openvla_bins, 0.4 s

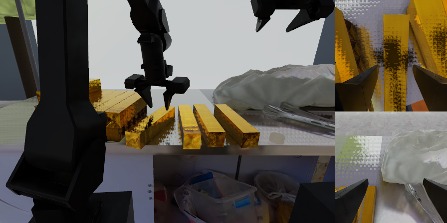R 303 -238 498, -3 35 94, 100 -1 4, 86. L -28 -18 541, 8 86 50, 92 13 -37, 52. Camera 231, 0 -94 -33

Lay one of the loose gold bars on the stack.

128 128 128 128 128 128 254 128 144 134 128 128 128 155
